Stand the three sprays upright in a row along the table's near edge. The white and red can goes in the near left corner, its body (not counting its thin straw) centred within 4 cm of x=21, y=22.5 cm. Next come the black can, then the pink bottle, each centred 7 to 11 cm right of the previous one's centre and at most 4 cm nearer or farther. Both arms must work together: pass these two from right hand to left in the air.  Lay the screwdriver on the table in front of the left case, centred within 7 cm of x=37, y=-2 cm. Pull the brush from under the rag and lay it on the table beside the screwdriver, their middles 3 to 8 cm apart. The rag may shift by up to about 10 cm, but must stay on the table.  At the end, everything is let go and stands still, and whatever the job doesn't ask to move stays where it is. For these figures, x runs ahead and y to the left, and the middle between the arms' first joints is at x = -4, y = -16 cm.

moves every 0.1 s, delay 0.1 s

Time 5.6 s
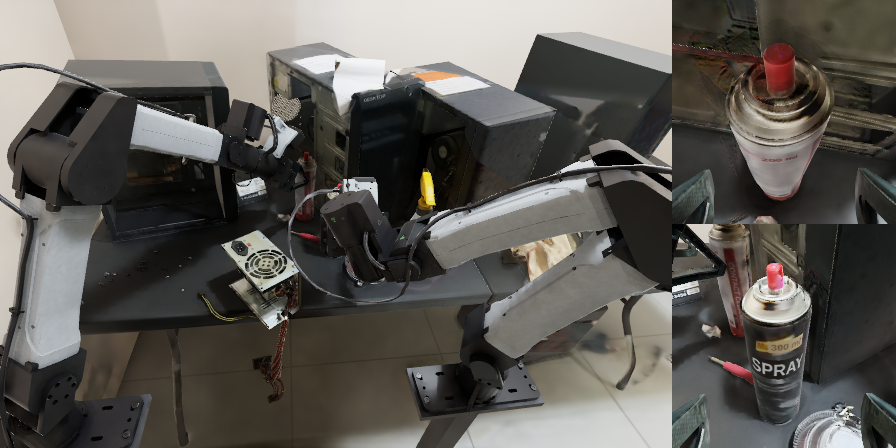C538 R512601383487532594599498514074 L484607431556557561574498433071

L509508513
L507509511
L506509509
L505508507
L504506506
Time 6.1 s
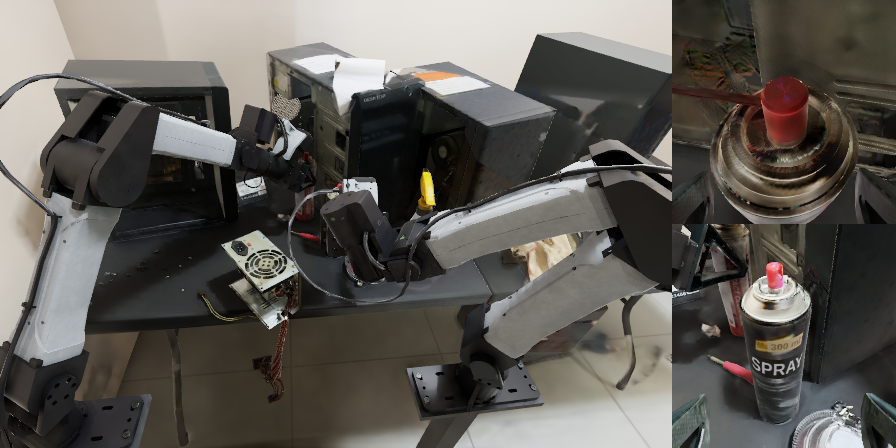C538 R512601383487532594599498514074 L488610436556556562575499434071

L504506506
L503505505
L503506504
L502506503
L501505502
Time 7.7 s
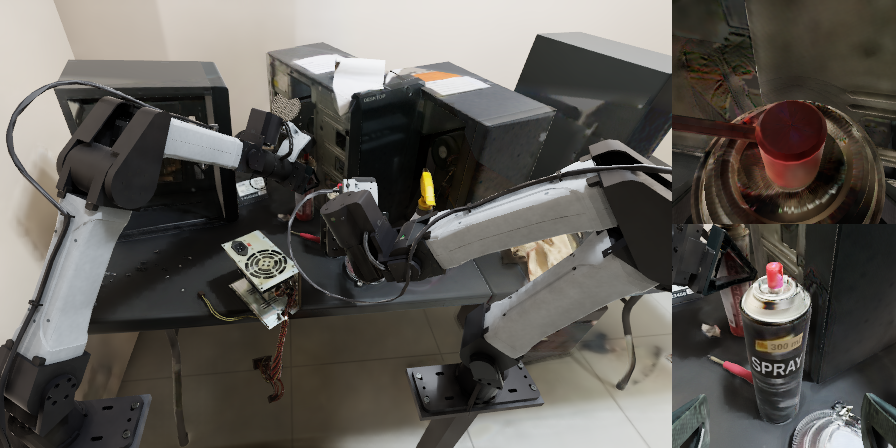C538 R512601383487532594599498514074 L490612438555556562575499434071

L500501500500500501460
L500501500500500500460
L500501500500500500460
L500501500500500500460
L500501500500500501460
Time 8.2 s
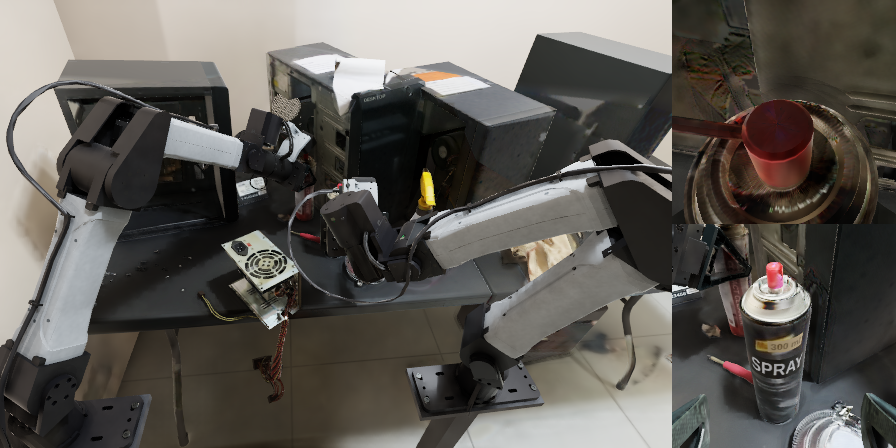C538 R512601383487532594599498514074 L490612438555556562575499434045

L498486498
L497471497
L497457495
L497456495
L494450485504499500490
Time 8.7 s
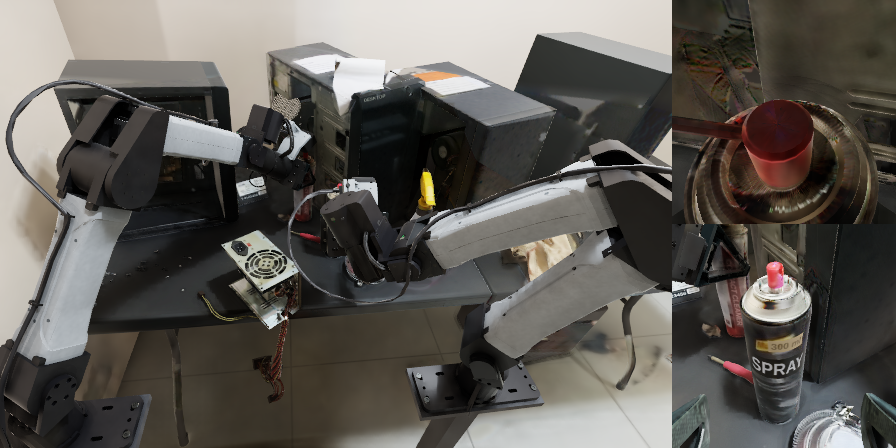C538 R512601383487532594599498514074 L489612437554559560576498435045

L489444474506498500490
L487440468507497500490
L487441463509497500490
L486448462509496501490
L484459459508495502490
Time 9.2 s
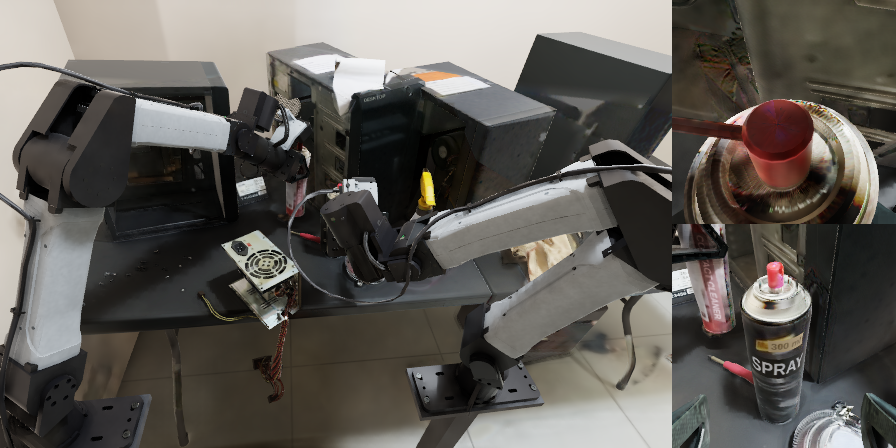C538 R512601383487532594599498514074 L485601428549561562577502437045

L483462460508494502490
L480463461508494502490
L478462462509493502490
L474464463509493502490
L471468463508493502490
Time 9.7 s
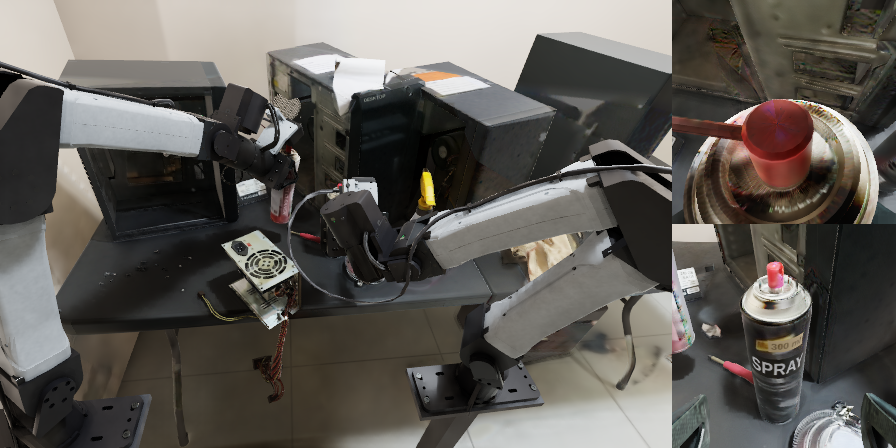C538 R512601383487532594599498514074 L479595411542562566580509441045

L468474464506491501490
L465479465505490499490
L462485467504488497490
L460488469504488496490
L458490473504487495490
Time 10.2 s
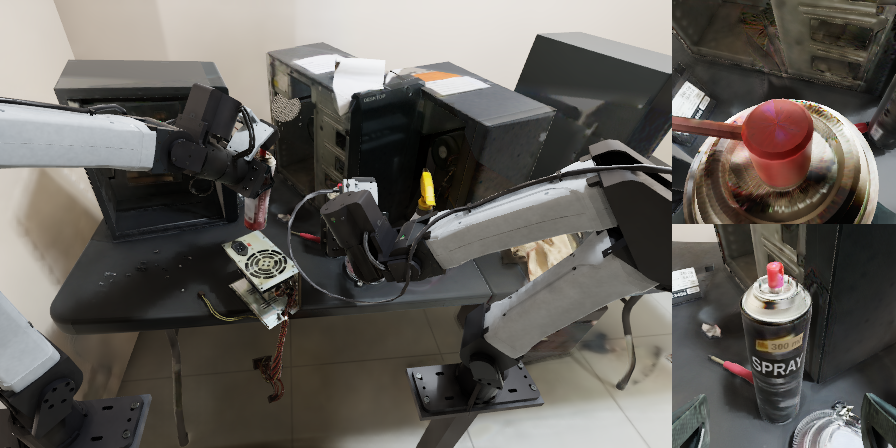C538 R512601383487532594599498514074 L468591397534560572585513449045

L457492476504487495490
L455494480504487495490
L453495482504486495490
L453496482504487495490
L454497481504487495490
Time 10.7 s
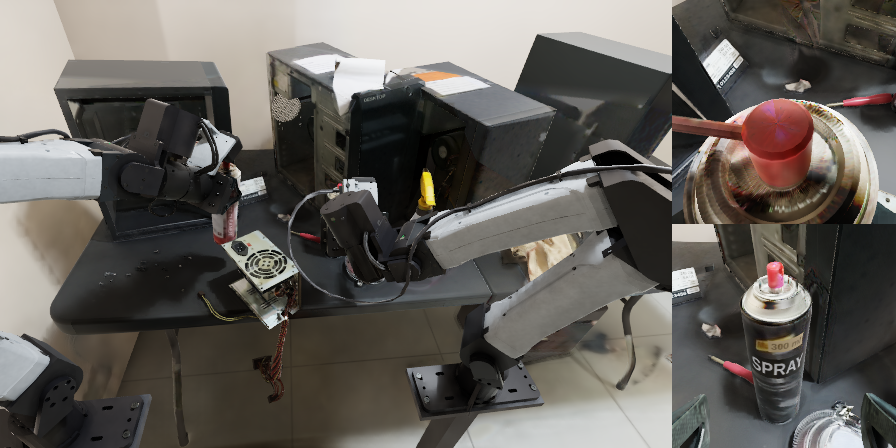C538 R512601383487532594599498514074 L453593387525559576592511461045

L455498480504487495490
L456500479503488495490
L456502479503488495490
L456503478503489495490
L459505477502490495490
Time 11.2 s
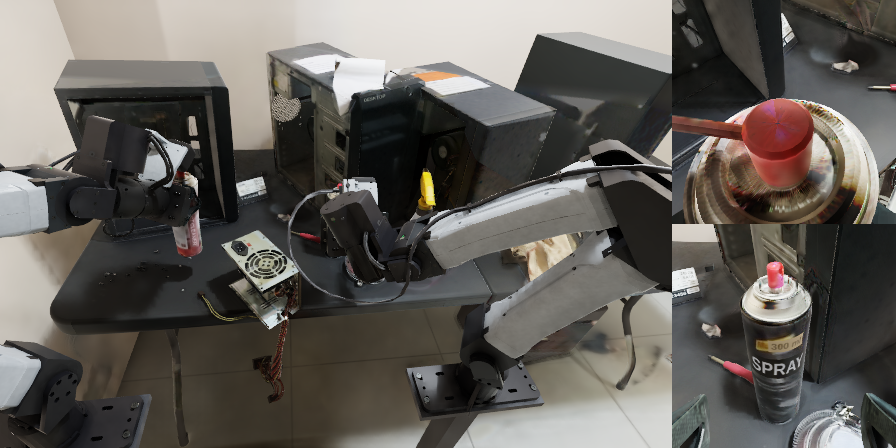C538 R512601383487532594599498514074 L435595380514557581597508478045

L461505477502491495490
L463506477502492495490
L464507477502492495490
L465508477501493496490
L466509477501494496490
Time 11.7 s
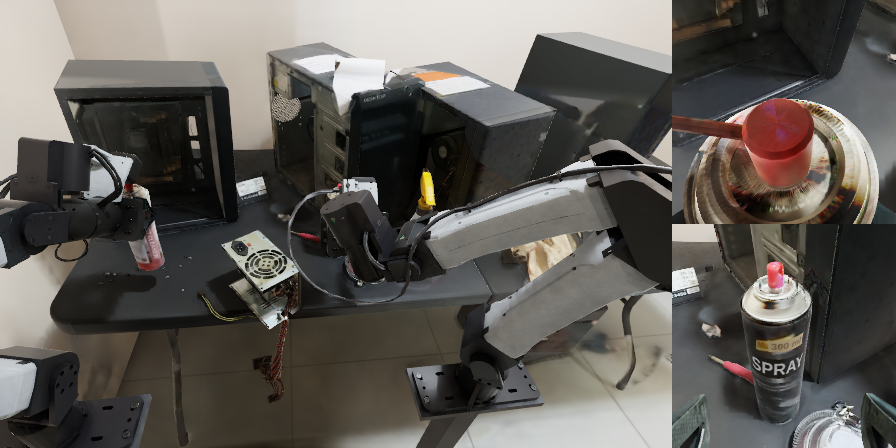C538 R512601383487532594599498514074 L417597372502556583600503495045

L467509478501495497490
L469510478502496497490
R498509511 L471511480502497497490
R496519523 L472512482502498498490
R495526532 L473513485502501499490
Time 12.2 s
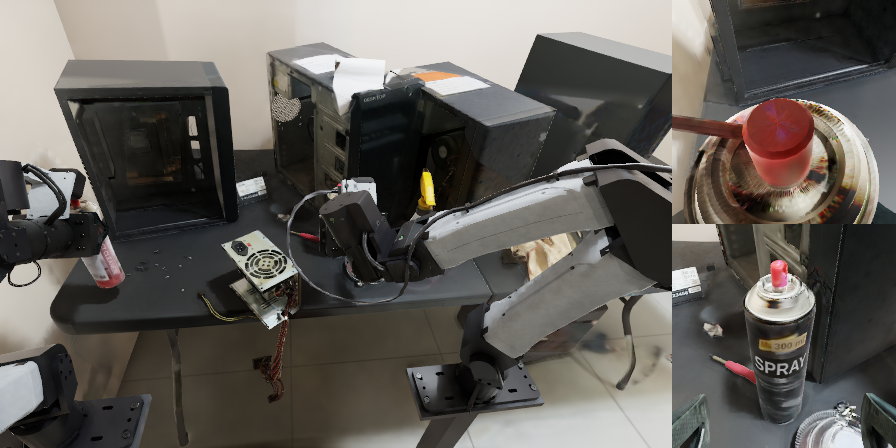C538 R511603384487533594599498514074 L399602363490556582599499513045

R496527535 L474512488503503500490
R495514523502498503500 L487507494504506501490
R493509521503497504500 L491506498504508502490
R493506520503497505500 L492501502506508504490
R496510521502499503500 L486500501506506504490
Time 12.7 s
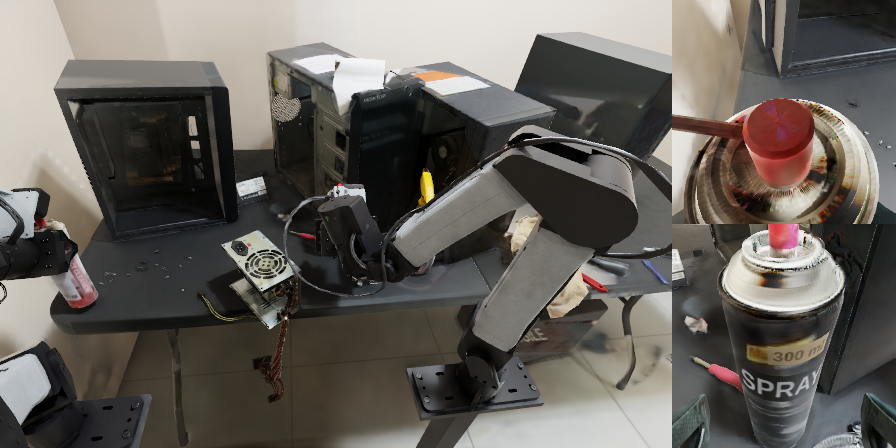C538 R510613395488535593599497514074 L388608358487560579598496518045

R497508517502499502500 L488498501507505504490
R496502515503499503500 L495496502507505504490
R495498515503499504500 L499495503506505504490
R496498515503500504500 L501492503506505504490
R496498514503500503500 L500493502506504503490
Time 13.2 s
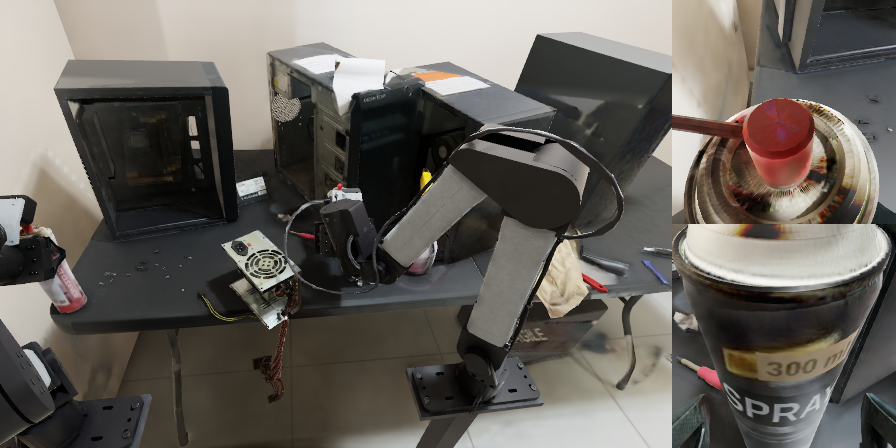C538 R509619400487535593599496515074 L383611357487560579598497518045

R497499512502500503500 L499494501506504503490
R498500512 L499494502506504503490
R499500512 L500495502505504503490
R499499511 L502495502505504502490
R499497508 L503494502505503502490
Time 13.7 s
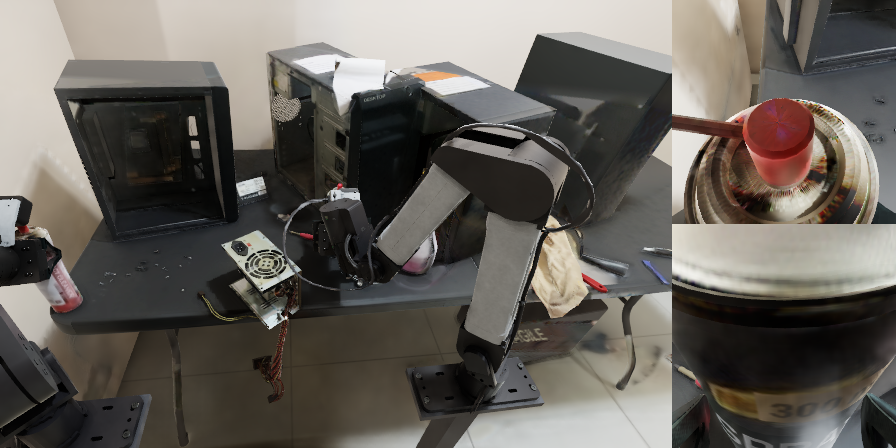C538 R508620403487535593599498515074 L381611357487559580598498518045

R499495506 L503494501505503502490
R500495505 L504495501504503502490
R501496505 L504495501504503502490
R501496505 L503495501504503502490
R501497504 L502495501503502501490
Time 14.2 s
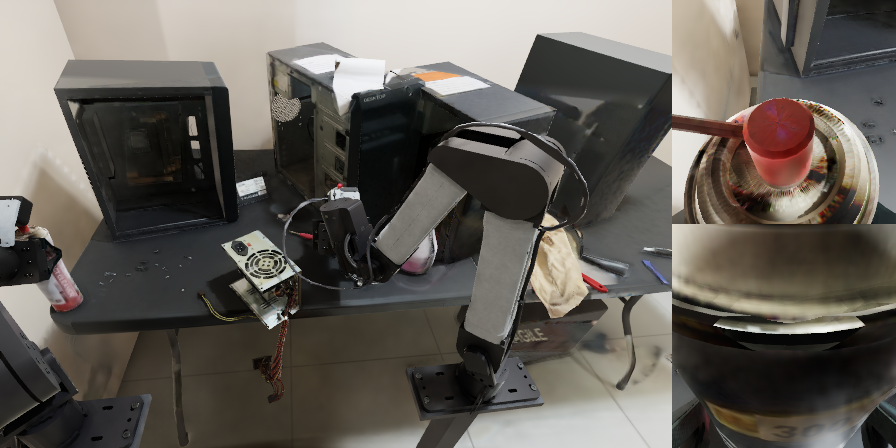C538 R508620404486534593599499515074 L381611357488557581599498516045

R500498503 L501497501
hold
hold
hold
hold
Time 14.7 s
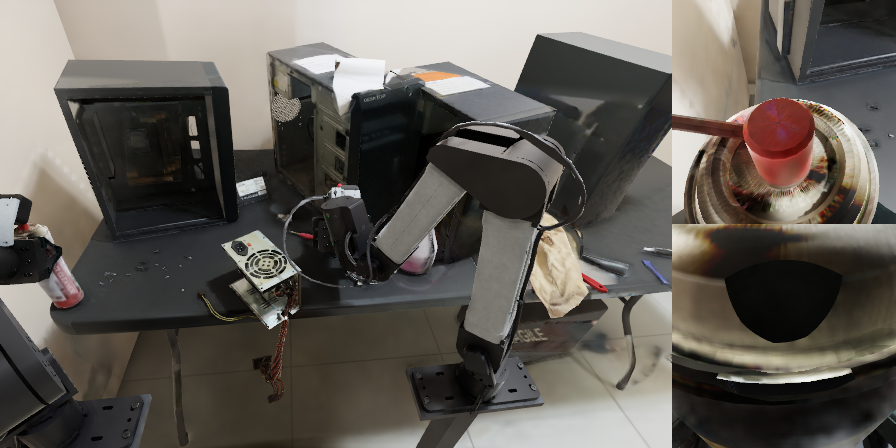C538 R508619404486533593599499515074 L382610357488555583599498515045

hold
R501501500500500499460 L500501500500500500524
R500500500500500499460 L500501500500500500524
R500500500500500500460 L500501500500500500522
R500500499500500500460 L501503498
R500500499500500500460 L501505498
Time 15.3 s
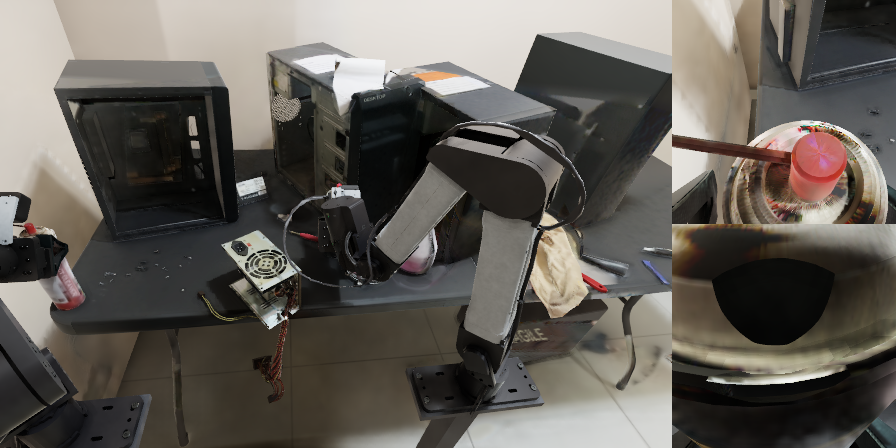C538 R508619405486533593599499515052 L381608358488553584599500514068

R500500499500500500460 L501505497
R498486496500492500490 L503499484498504498500
R496471493500483500490 L505493471498510499500
R496472492500484500490 L506491475498510499500
R491462490502481502490 L513483475500516500500
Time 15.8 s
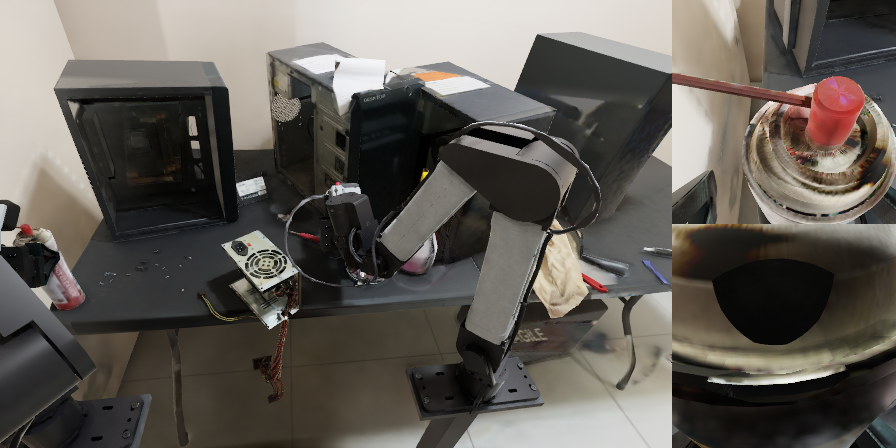C538 R508617404480535591598498522052 L379609352488555583599499515068

R484461488502477501490 L519482473500520499500
R477462486500472500490 L524472469500524498500
R470459486501470501490 L535465473500530498500
R465462487501472502490 L547461491501532497500
R463464488502474502490 L553461504502530496500
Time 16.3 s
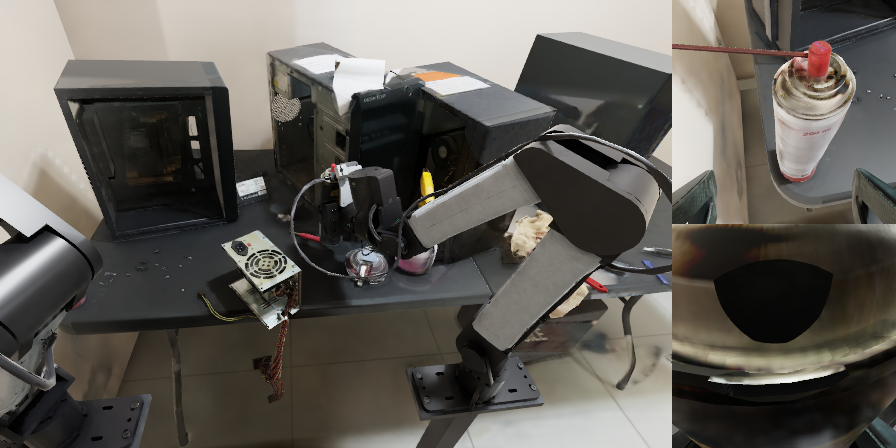C538 R503606400456537582588499548052 L380600341503557582600502494068

R466465489503476503490 L554460512502526496500
R476469492503483504490 L541470509501517494500
R477465493504483505490 L536473510500514494516
R475461493504482505490 L536474513499513493516
R472456493505481506490 L538471517499515494509
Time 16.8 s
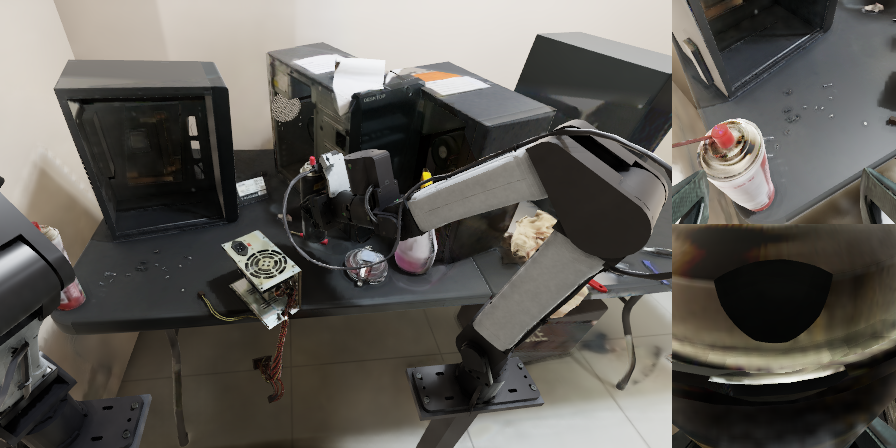C538 R493602397439540568574499567052 L393589346526557578594505465079

R465453492505477507490 L538472519498514494500
R461455489504474506490 L537475520497513494500
R460463489503471505490 L537478521497513494500
R461470489503469504490 L534479522496512495500
R463477488502468503490 L531480523496511497500
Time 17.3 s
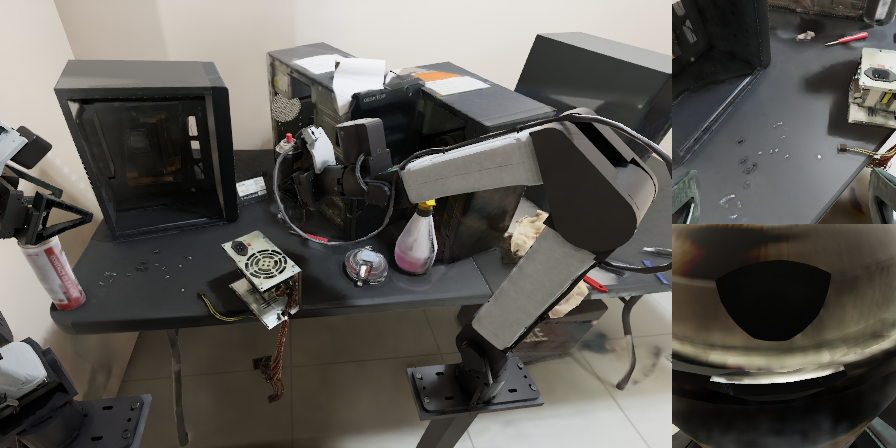C538 R481590396421537549553501585052 L409580355547555569581504442084

R463479487502468503490 L529481525495511498500
R473480487502475504490 L529482525495511499500
R483481487503483504490 L529482526496511499500
R493483489503490504490 L529482525496511500500
R496483493503493504490 L529482525496511500500
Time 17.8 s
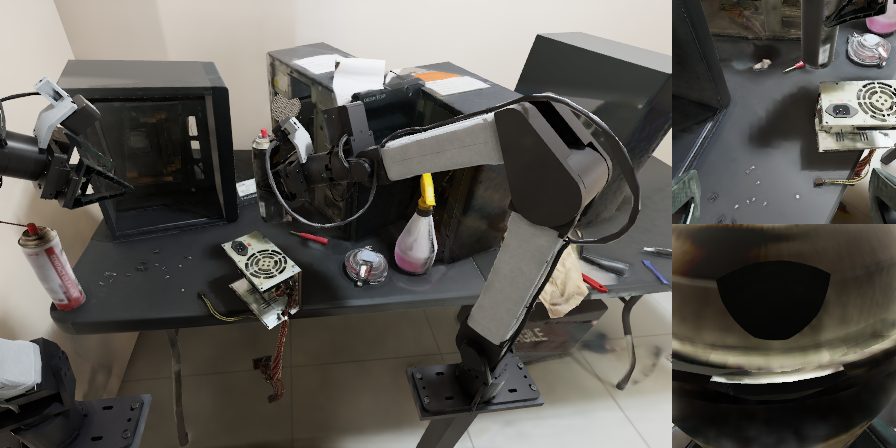C538 R472589394411538526529503596052 L423573365562556555566501425084

R496481496503495505490 L529482525497512501500
R496481498503496505490 L530482525497512501500
R497482499503497505490 L531483524497513501500
R498486499503498504490 L532483523496513501500
R499490500503499503490 L532485521495514501500
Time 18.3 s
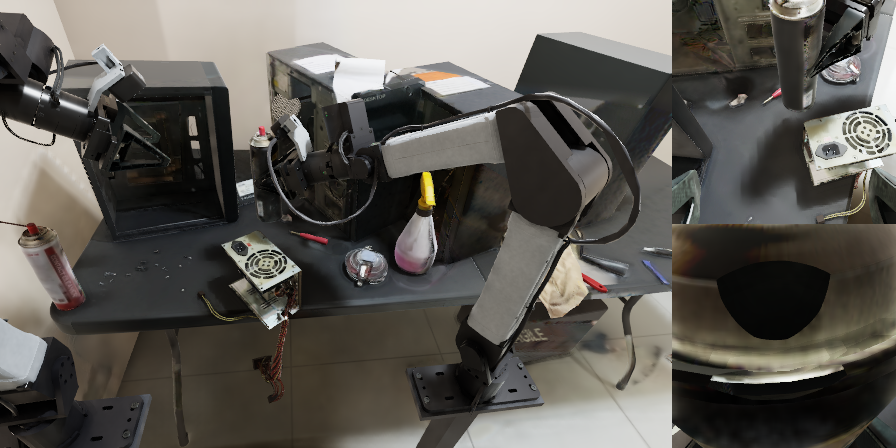C538 R471587392409536521524503597052 L436565376572556542549502413084

R500492500502500502490 L532486520495514501500
R500493501 L534489518495515502500
R500494500 L536492516495517502500
R501494500 L539499512495514502500
R501495500 L540507509494511501500
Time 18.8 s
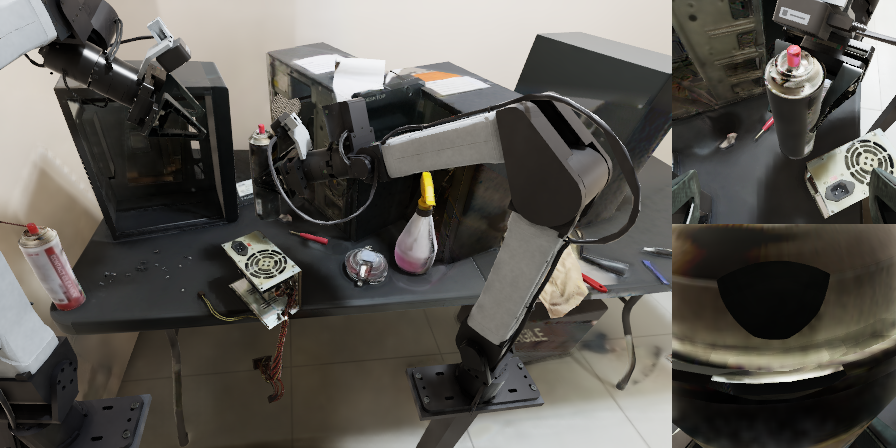C538 R470586392408534521523503597052 L450559388578557526530503405084

R501496500 L539516505494506501500
R500497500 L536518506495502501500
L524516507497499501500
L520518509497497501500
L517517509497497502500
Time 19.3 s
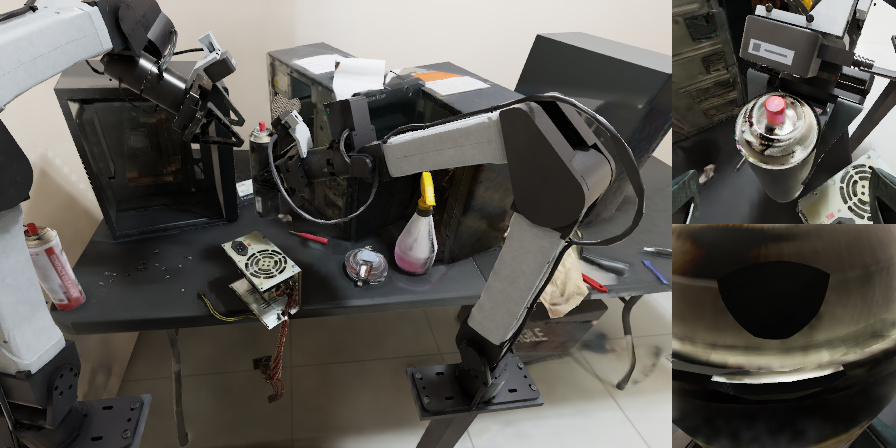C538 R470584392408533521523502597052 L464563390580557516520500402084

L518515508498497502500
L517513506498498501500
L512512505498498501500
L509511505498497501500
L509510504498498502500
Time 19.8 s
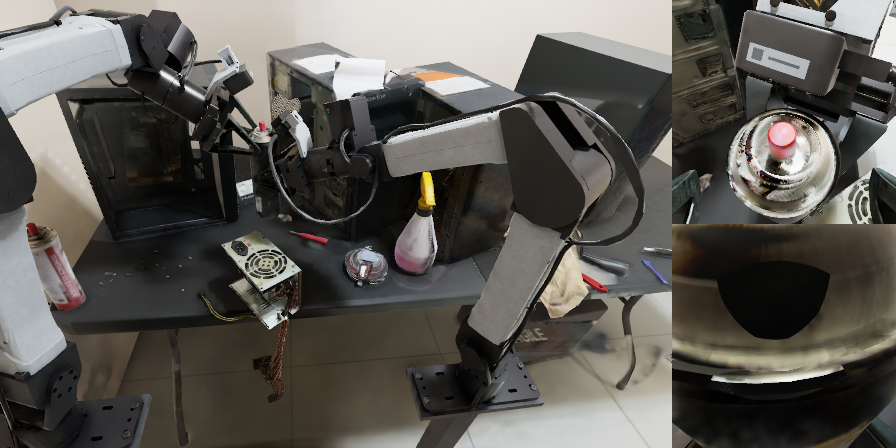C538 R470584392408533521523502597052 L470568392580557517521500402084

L509510503498498502500
L509509503498498502500
L509511503497498502500
L508511503497498502500
L506510502497499502500
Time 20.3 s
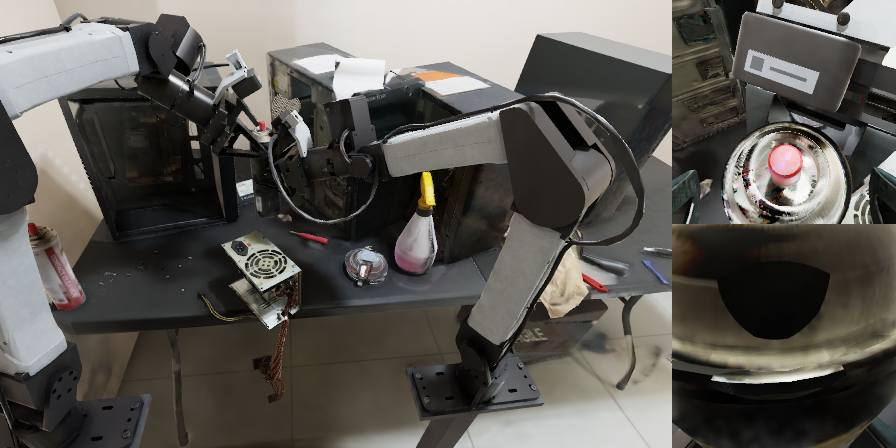C538 R471584392408534522524502597052 L472569393580557518521500402084

L504510502497499502500
L502509502497498502500
L502509501497498502500
L502510501496499502500
L502508500496499502500
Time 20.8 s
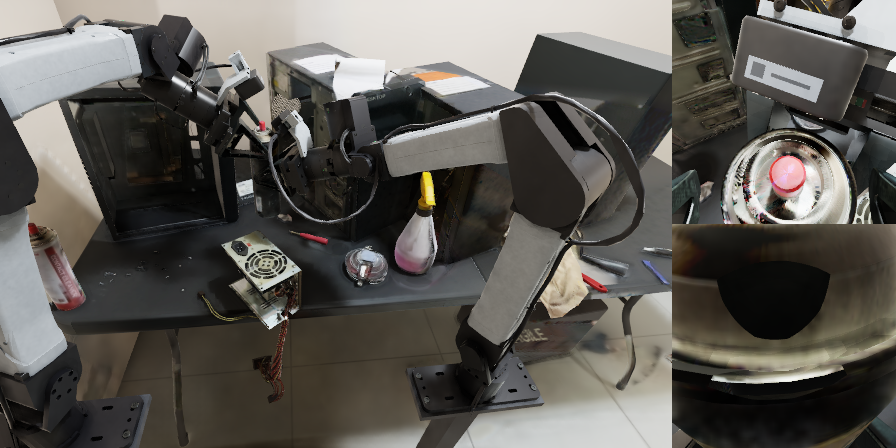C538 R471584392408534522524502597052 L473569393580557518522501402084

L502507500497499502500
L501505500497499501500
L500503500
hold
hold
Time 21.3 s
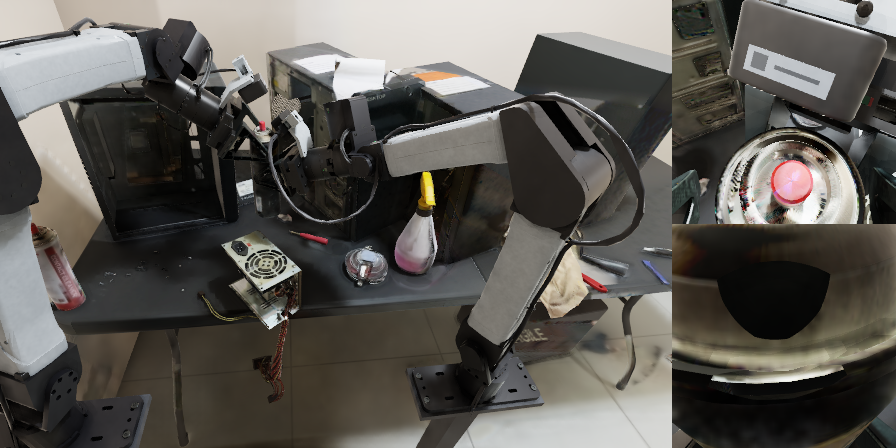C538 R471584392408534522524502597052 L474571393579559517522499403084

hold
hold
hold
hold
L500499500501500500460
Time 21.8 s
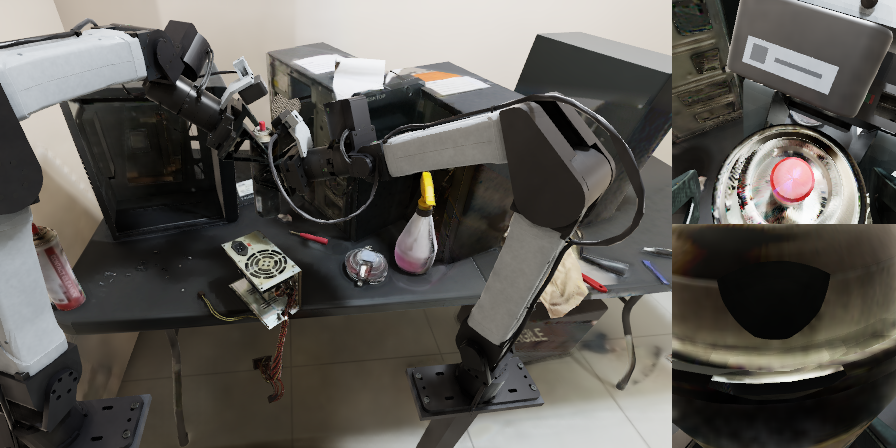C538 R471584392408533522524502597052 L474572393579559517523498403084

L500499500501500500460
L500499500501500500460
L500499501501500500460
L500499501501500500460
L500499501501500500460
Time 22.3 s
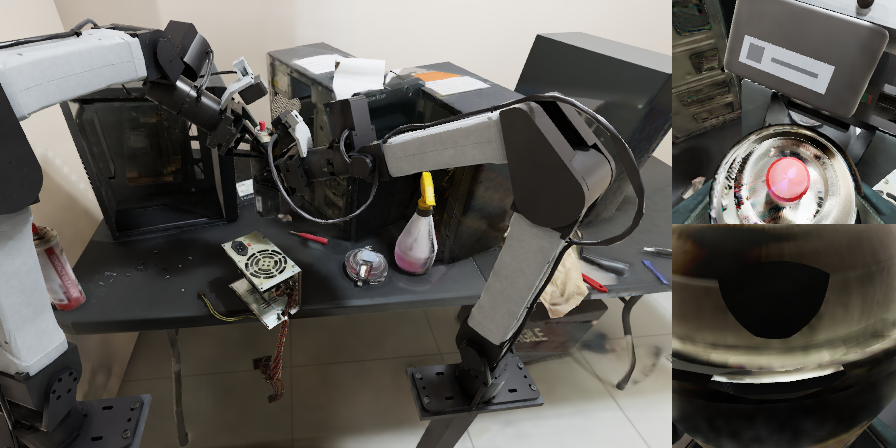C538 R471584392408534522524502597052 L474572393579559516522497403052

R500500500500500500523
R500500500500500500523
R500501500500500500521
R502505498 L501498499
R502510498498500498500 L501497499
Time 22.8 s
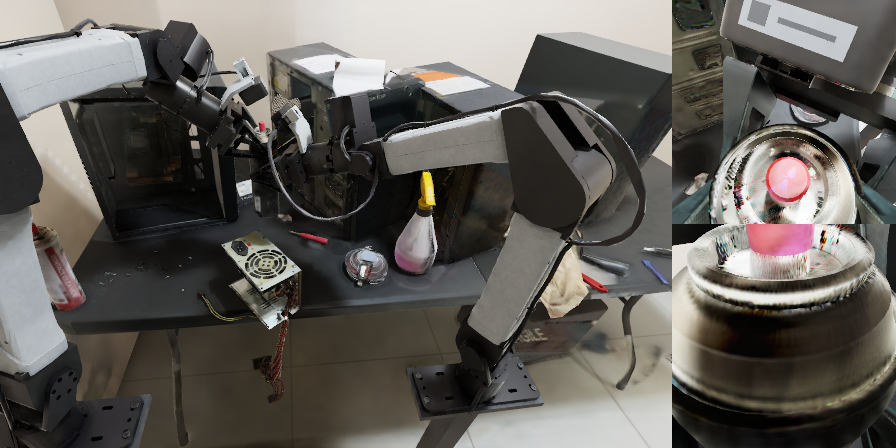C538 R470582393408531523524500597074 L473572394578560517523498403052

R502510498498500497500 L501497499
R502510498498500497500 L501497499
R515506495496508497500 L487497495500493499490
R527502493494515496500 L473497491500486499490
R537498492493522496500 L461494486501480499490
R539494495493525496500 L454482489505475499490
R539500496492527495500 L453478493509474499490
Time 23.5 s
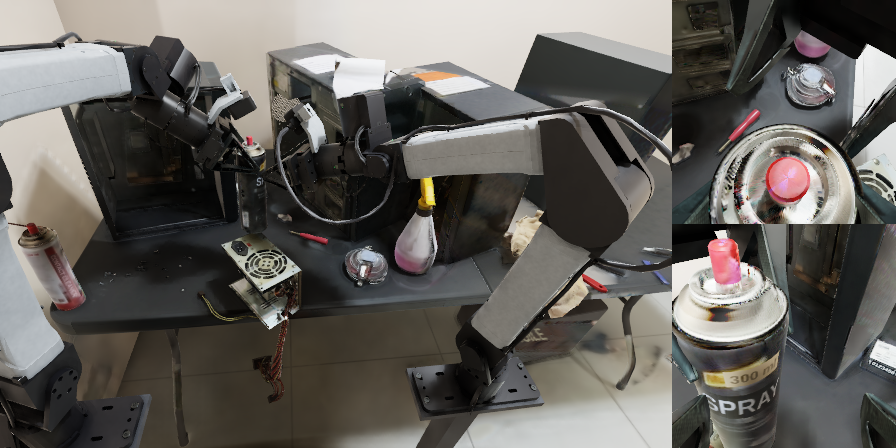C538 R478579391412533534536502593074 L466577388575562522534492406052

R541508497490528493500 L455482494508474499490
R543514498488529492506 L455490495506473500490
R545516499488530492506 L455495495505472500490
R546517499489530493500 L455498493505472500490
R547519499489530492500 L455498492505472501490
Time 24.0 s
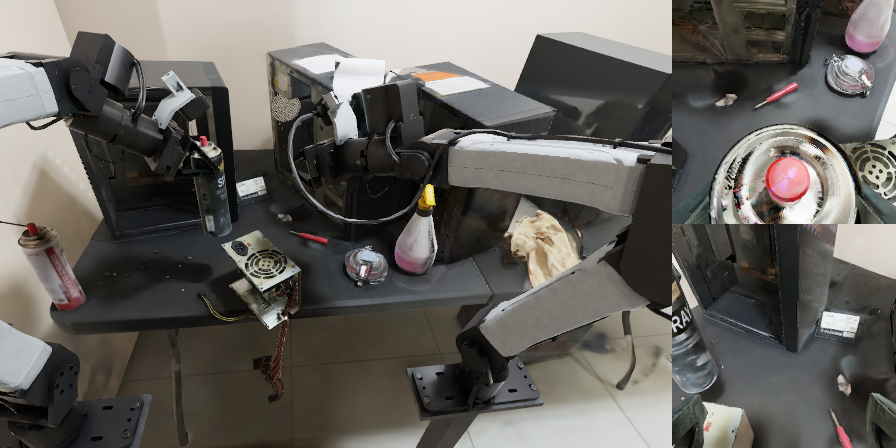C538 R492573387426537556562506578079 L449576381564562546562494421052

R548519499489530492500 L455499491506472501490
R549519500489530492500 L456501491506472501490
R549518499490530493500 L456503490506472501490
R550515499490530493500 L456504490506472501490
R550512498491530493500 L455504491506472502490
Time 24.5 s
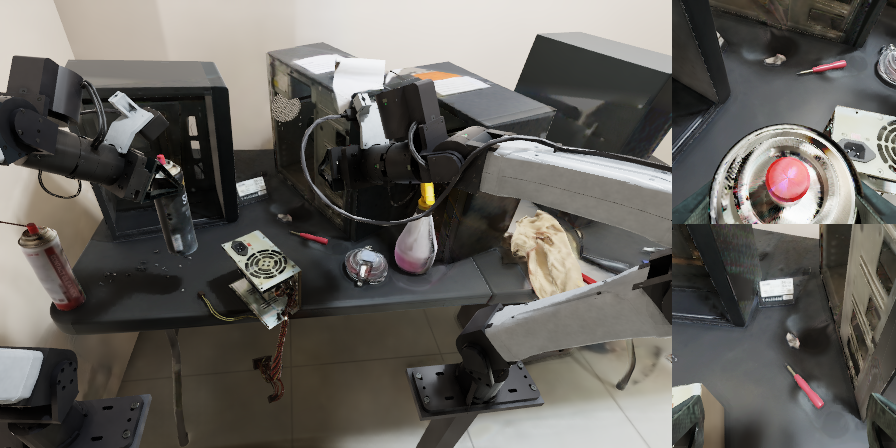C538 R508575386449547572584509553079 L434582373546563563583495445052

R550509498492530493500 L455504490506471502490
R550505498493530494500 L454504490506471502490
R551502497494530494500 L454504489506471502490
R552502496494531494500 L454506489506471502490
R552502495494531494500 L455509489506470503490
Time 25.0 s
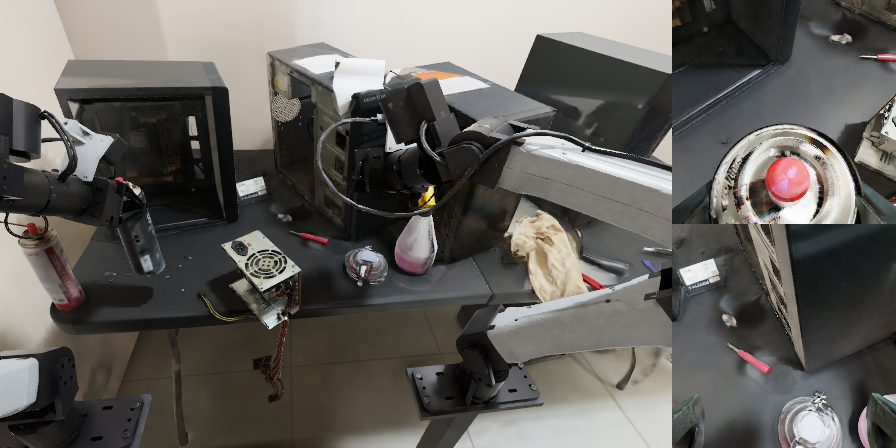C538 R524576385477556579597508522079 L420588365522563574597496474052

R552503494494530494500 L460516491505475503490
R551503494494529493500 L465518494506481503490
R540504496495523493500 L472510499506487503490
R536503497496520493500 L480507503507492503490
R532504498496518493500 L487502506509496504490
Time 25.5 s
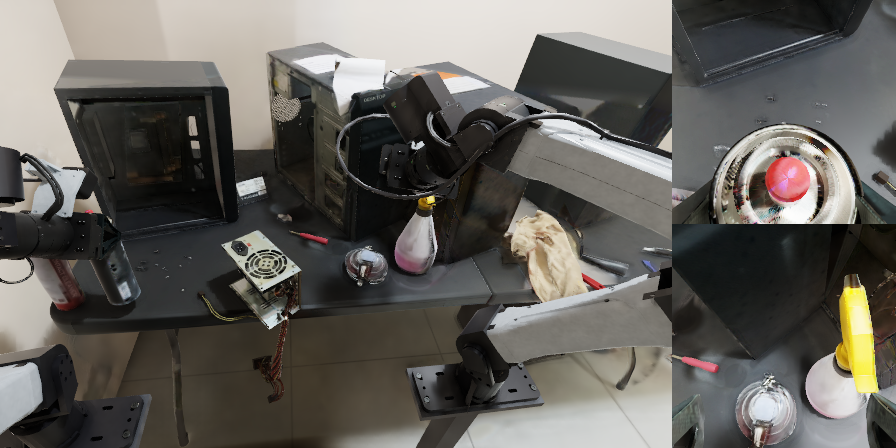C538 R537576383502562578600506493079 L409599358504565576600496498052

R530502498497516493500 L490504506509497504490
R527501499498515494500 L492503506508498504490
R522500499498512494500 L492496507508499504490
R517500500499509494500 L492493509509499504490
R513499500499507494500 L492491509509499504490
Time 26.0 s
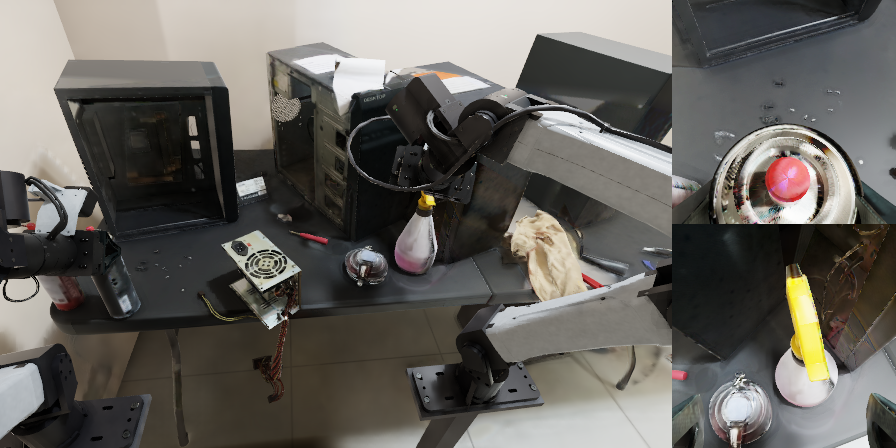C538 R545577382514565575598504479079 L407607357502565576600495501052

R512500501500506494500 L493494508508500504490
R512499501500506495500 L493496506507500504490
R511499502500506495500 L493498505506499504490
R511499502500505495500 L494499504505499504490
R510498502500505494500 L495499503504499504490
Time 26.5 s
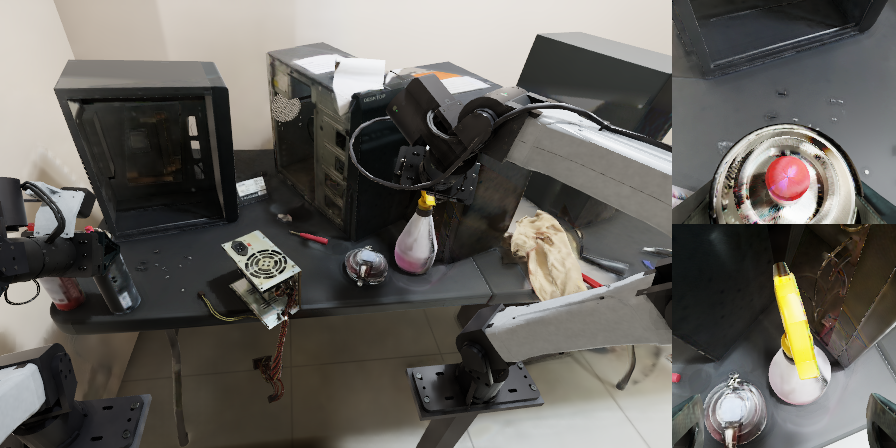C538 R546577381516565574597503476079 L406607358502561579600496500052

R509498502500504494500 L495499503503499503490
R508498502500504494500 L495499502502499503490
R508499502500504495500 L495499502502498503490
R507499502500503496500 L495499502502498503490
R506499501500502497500 L495499502502498503490
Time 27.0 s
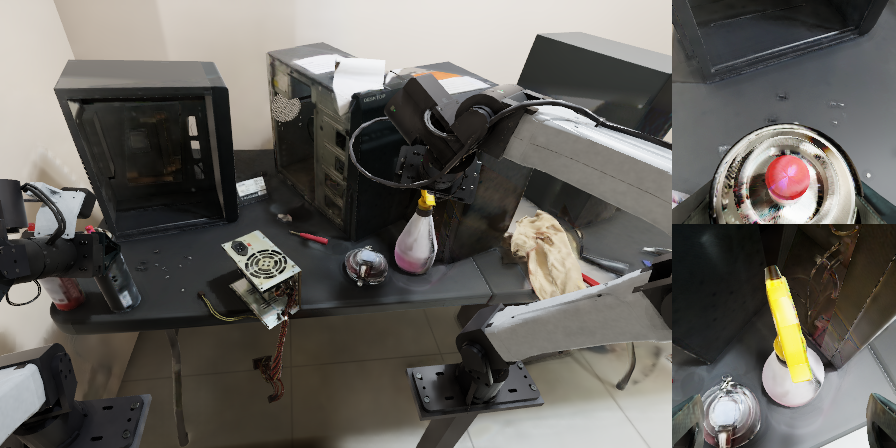C538 R547577382520565573596500473079 L406607359502560580600497500052

R503499500 L495499501501498502490
L496499500
L496499500
L497499500
L497499500
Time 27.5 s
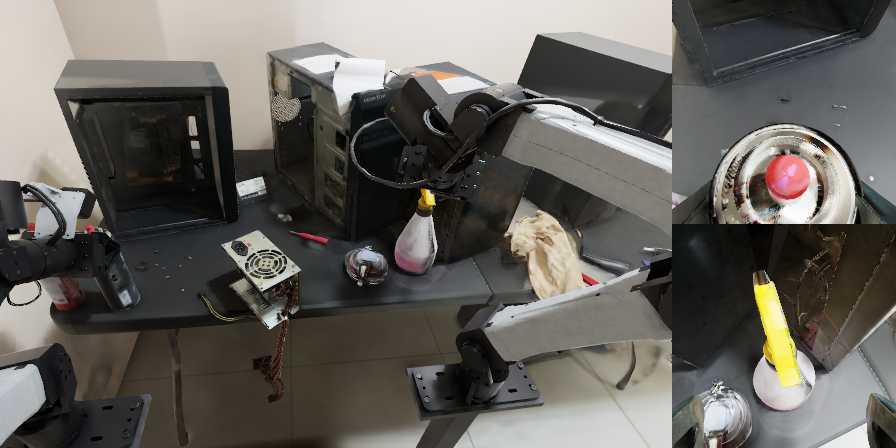C538 R549576382523565573596498472079 L406607359501559581600498500052

L498499500
hold
hold
hold
hold
L500499500500500500518
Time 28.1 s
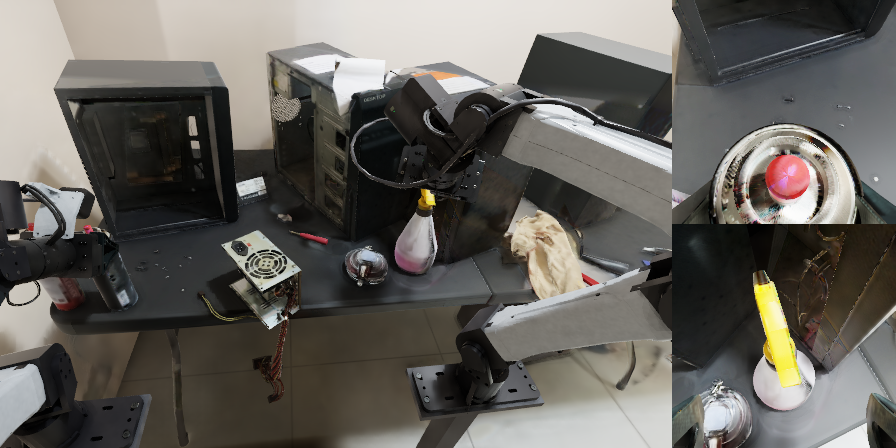C538 R549576382523565573596498472079 L405607359500559581600499501052

L500499500500500500518
L500499500500500500516
hold
hold
hold
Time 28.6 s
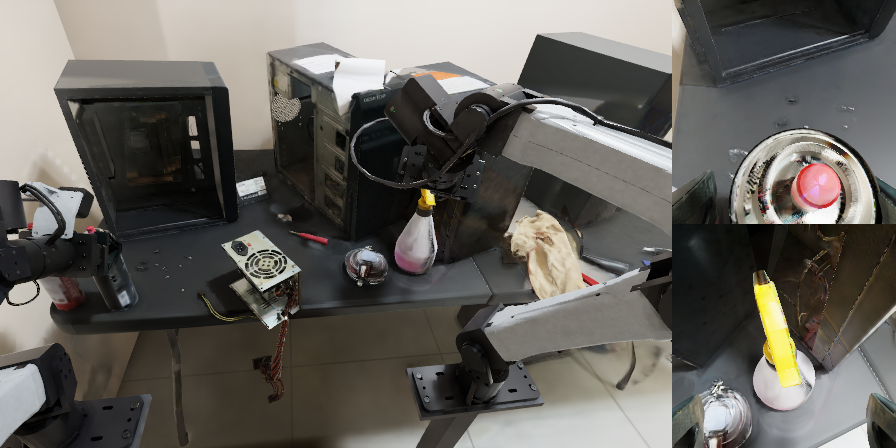C538 R549576382523565573596498472079 L405607359499559581600500502068

R501508505503500500500 L502486496500504500500
R502516509505500499500 L503471492501508500500
R503525512507500498500 L504457488501511499500
R504518511506500497500 L508466490501511499500
R503515514508500497500 L516471491499514497500
R503514516510499498500 L522476492496516496500
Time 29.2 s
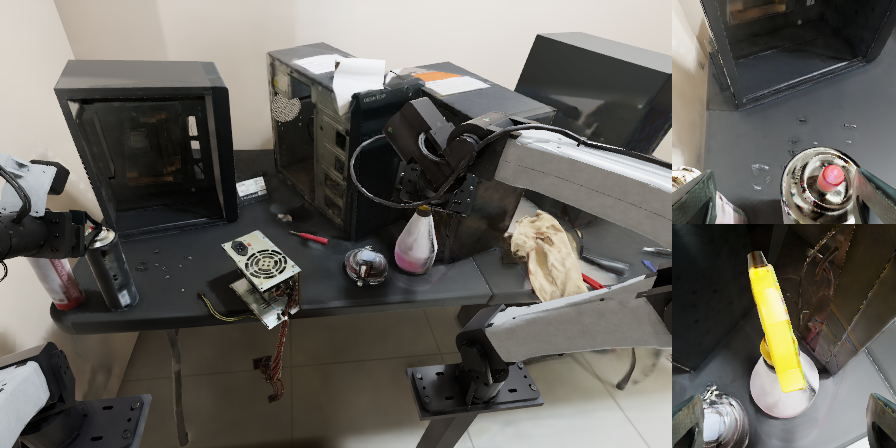C538 R549584384523562575596498471079 L402593357499555584600504499068

R506521517511500497500 L522467494497517495500
R504514513509499497500 L518473495498513496500
R502511515510499497500 L520474496498513496500
R502511517511499498500 L523474497497513495500
R505517516511500497500 L523468499498513496500
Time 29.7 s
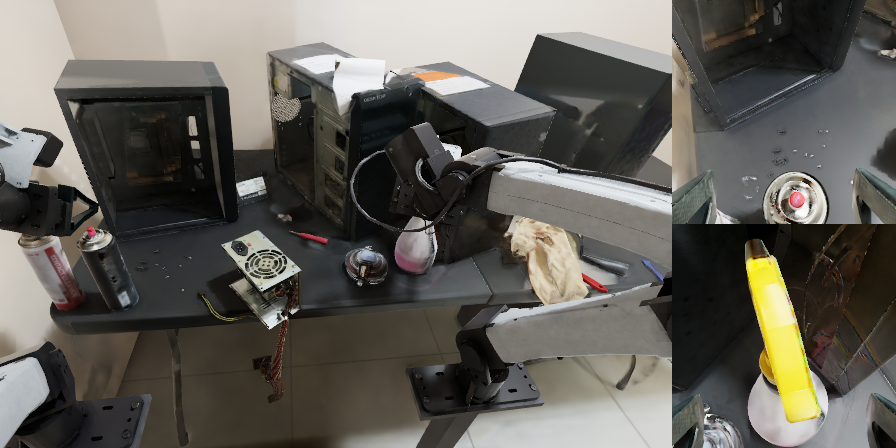C538 R550592389524555580596498472079 L405581357510555583599503485068

R504513513509500498500 L521473500499512496500
R502510514510500498500 L518488497498509496500
R502509515510500499500 L514499496497507495500
R503513514509500498500 L512503496496505495500
R503512512508500497500 L511502497497505496500
